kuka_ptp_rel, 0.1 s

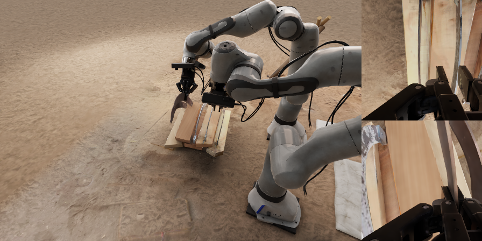R joints 1 11 7 -115 44 113 82, 534 -29 244, -16 64 -75, 97 -2 -22, 5. L joints 12 -50 -25 -153 -35 108 86, 315 86 328, 7 -26 -96, 98 17 3, 18. Camera 110 861 943, 34 -67 -66, -89 -45 -1

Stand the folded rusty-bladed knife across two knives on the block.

R: PTP_REL {A1 0.02, A2 0.18, A3 -0.04, A4 -0.09, A5 -0.07, A6 0.20, A7 -0.20}
R: GRIP(0.3)
L: GRIP(18.2)
